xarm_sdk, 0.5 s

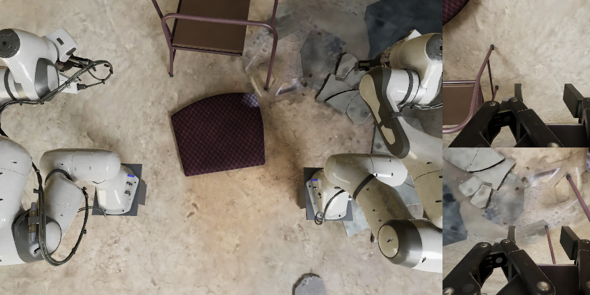R 368 -513 378, 43 -1 -90, -2 100 -2, 58. L 358 510 387, 43 0 -90, 11 99 6, 55. Camera -184 -11 1222, 28 1 -96, 2 -100 -1
right.set_servo_cartesian([367.5, -513.0, 377.5, -178.4, 25.4, -177.9])
right.set_gripper_position(553)
left.set_servo_cartesian([358.2, 509.5, 386.5, 176.5, 25.4, 172.4])
left.set_gripper_position(527)

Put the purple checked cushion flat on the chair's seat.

right.set_servo_cartesian([436.1, -449.9, 272.9, -178.3, 16.9, -175.8])
right.set_gripper_position(0)
left.set_servo_cartesian([377.3, 424.9, 275.5, 169.8, 8.4, 151.5])
left.set_gripper_position(2)
